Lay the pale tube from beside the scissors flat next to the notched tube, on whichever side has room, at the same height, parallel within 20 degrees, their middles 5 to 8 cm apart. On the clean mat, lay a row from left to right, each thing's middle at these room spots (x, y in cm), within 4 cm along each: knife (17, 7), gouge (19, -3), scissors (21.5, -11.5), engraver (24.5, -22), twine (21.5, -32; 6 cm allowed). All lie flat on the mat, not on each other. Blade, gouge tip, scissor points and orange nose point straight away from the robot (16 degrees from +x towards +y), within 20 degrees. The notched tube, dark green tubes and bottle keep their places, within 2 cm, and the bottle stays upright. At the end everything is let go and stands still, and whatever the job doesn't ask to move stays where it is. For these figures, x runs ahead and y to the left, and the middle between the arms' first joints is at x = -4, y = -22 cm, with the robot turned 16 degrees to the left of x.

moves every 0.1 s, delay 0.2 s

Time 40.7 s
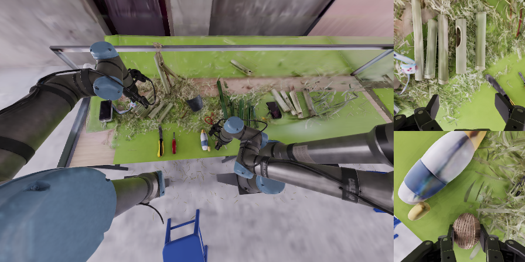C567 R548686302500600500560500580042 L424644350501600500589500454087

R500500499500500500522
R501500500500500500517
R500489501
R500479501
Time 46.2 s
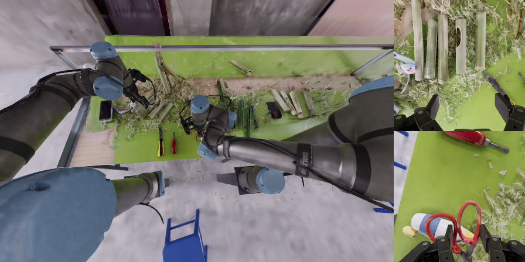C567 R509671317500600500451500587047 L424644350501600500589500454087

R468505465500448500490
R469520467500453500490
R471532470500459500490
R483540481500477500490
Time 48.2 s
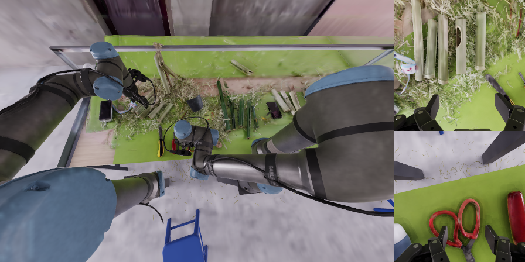C567 R492683298501600500401501513064 L424644350501600500589500454087

R523426505500500501512
R536432508
R540441509
R536459508
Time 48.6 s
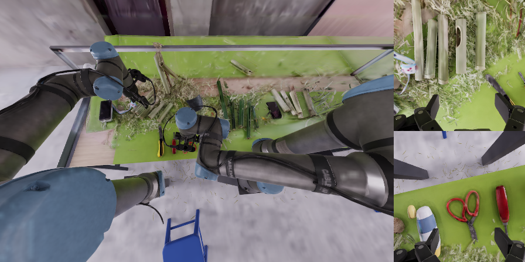C567 R498659300500600500401500513088 L424644350501600500589500454087

R527470506
R513487503
R505494502
hold
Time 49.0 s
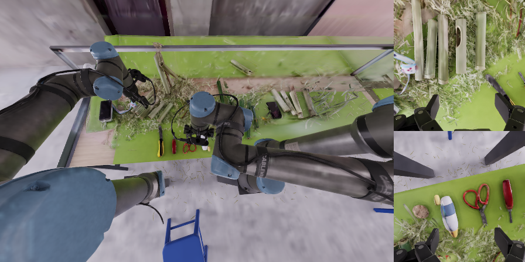C567 R510645302500600500401500513088 L424644350501600500589500454087

hold
hold
hold
hold
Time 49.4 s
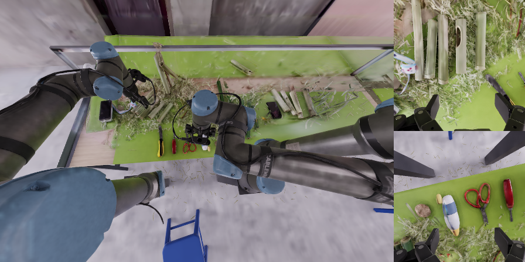C567 R511644302500600500401500513088 L424644350501600500589500454087

hold
hold
hold
hold
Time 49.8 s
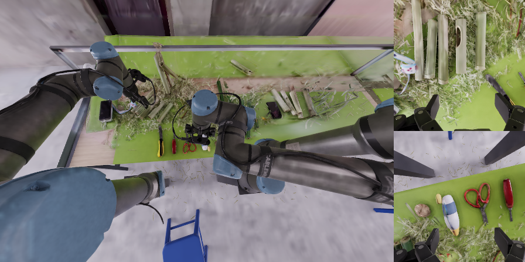C567 R511644302500600500401500513088 L424644350501600500589500454087

hold
hold
hold
hold
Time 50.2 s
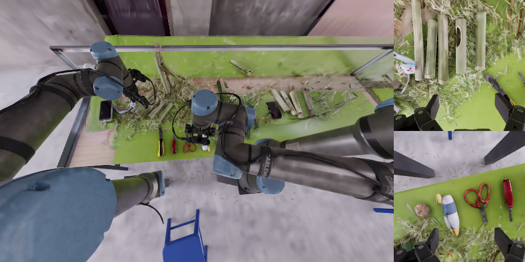C567 R511644302500600500401500513088 L424644350501600500589500454087

done
